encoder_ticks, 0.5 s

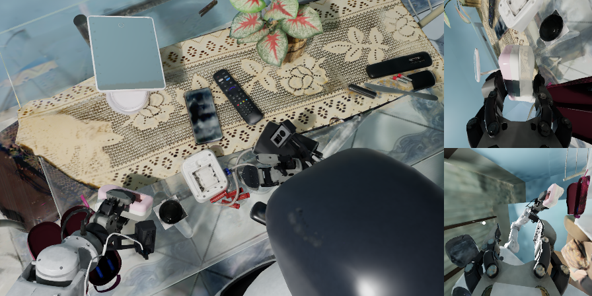R joints -90 -48 59 -103 57 -26 41, 344 -67 216, 47 80 38, -5 45 -89, 73. L joints 133 29 -105 -113 88 2 11, 417 223 168, 44 -60 -67, -53 43 -73, 55. Camera 116 134 1200, 29 -16 -94, -49 -87 0
1026,1501,2725,879,2692,1755,2511,73,3561,2373,852,758,3046,2070,2176,55

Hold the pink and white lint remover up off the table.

995,1353,2641,796,2951,2034,2307,74,3675,2223,843,666,2981,2318,2088,15
